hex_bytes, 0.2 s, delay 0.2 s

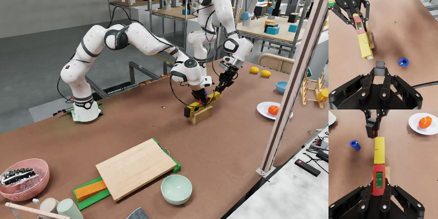R 242 750 1206, 32 90 29, 66 1 -75, 33. L 390 722 1370, -43 90 -11, -36 -5 93, 34. Camera 857, -1 55 84, 100 1 0

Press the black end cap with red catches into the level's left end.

800800800800800800FF280B7CE8358138097F7FFF
